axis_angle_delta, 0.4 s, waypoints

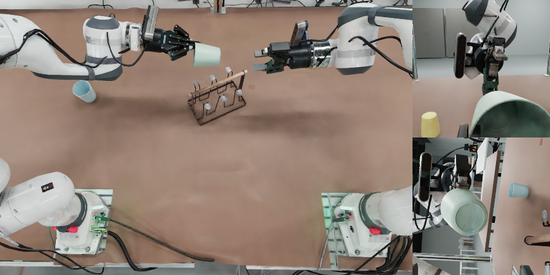R 457 -110 319, -4 99 -13, 12 -12 -99, 85. L 515 78 327, -6 -99 -14, -100 6 3, 3. Camera -45 25 1040, 32 3 -95, 0 -100 -3

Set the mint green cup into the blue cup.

right position: 3.1 -5.6 -2.1; rotation: -0.97 0.12 -0.21 11.9
left position: -1.6 7.5 -1.5; rotation: 0.98 -0.06 -0.17 11.1; gripper: 0.0
